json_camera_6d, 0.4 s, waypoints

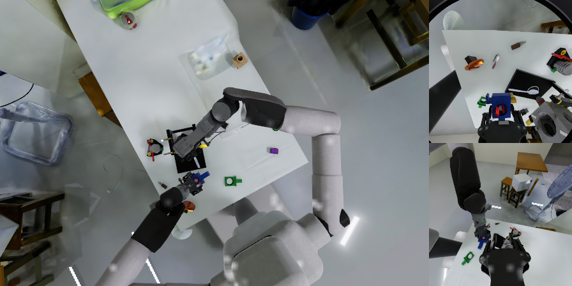R -119 38 954, -59 54 60, -66 -75 3, 36. L -80 164 1185, 30 -16 94, -53 -85 3, 53. Camera 1318, -1 -5 -100
{"right": {"position": [-0.119, 0.038, 0.954], "rotation": [-0.464, 0.384, -0.799, -0.664, -0.747, 0.027], "gripper": 0.036}, "left": {"position": [-0.080, 0.164, 1.185], "rotation": [-0.792, 0.509, 0.337, -0.532, -0.846, 0.027], "gripper": 0.053}}

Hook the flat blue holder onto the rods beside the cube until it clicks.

{"right": {"position": [-0.119, 0.038, 0.954], "rotation": [-0.463, 0.384, -0.799, -0.664, -0.747, 0.027], "gripper": 0.036}, "left": {"position": [-0.132, 0.119, 1.096], "rotation": [-0.544, 0.425, 0.724, -0.611, -0.792, 0.006], "gripper": 0.012}}
